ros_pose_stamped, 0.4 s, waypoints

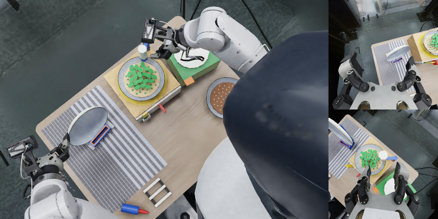R 502 -97 253, 53 47 -71, 66 -75 -1, 67. L 457 361 299, 78 -18 -60, -24 -97 -2, 121. Camera 176 135 1134, 15 -13 -98, -65 -76 0
right_pose: {position: {x: 0.5024, y: -0.0968, z: 0.2530}, orientation: {x: -0.866, y: -0.324, z: -0.355, w: 0.136}}
right_gripper: {position: 0.0673}
left_pose: {position: {x: 0.4568, y: 0.3607, z: 0.2987}, orientation: {x: 0.887, y: -0.113, z: 0.446, w: 0.046}}
left_gripper: {position: 0.1206}

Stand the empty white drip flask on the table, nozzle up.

right_pose: {position: {x: 0.5318, y: -0.0715, z: 0.2131}, orientation: {x: -0.866, y: -0.323, z: -0.355, w: 0.136}}
right_gripper: {position: 0.0657}
